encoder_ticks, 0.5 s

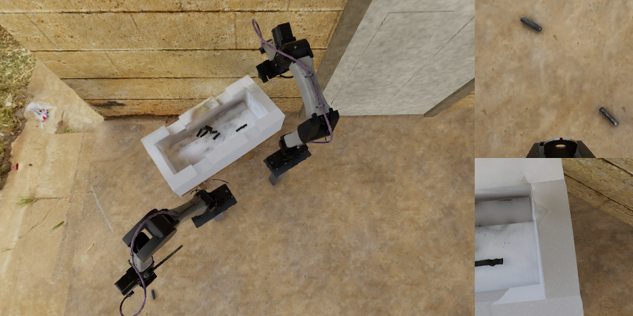R joints -13 74 89 -79 -5 -10, 270 -261 749, 45 -3 -89, -4 -100 1, 87. L joints 105 124 59 -2 1 1, -107 618 391, -9 38 -92, 97 24 1, 11. Camera -211 201 1585, 27 -17 -95, -54 -84 0
1896,2889,3057,1152,1997,1933,87,3243,3461,2722,2026,2056,2055,11

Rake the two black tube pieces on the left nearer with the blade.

1896,2889,3057,1152,1997,1933,88,3239,3468,2730,2008,2048,2048,0
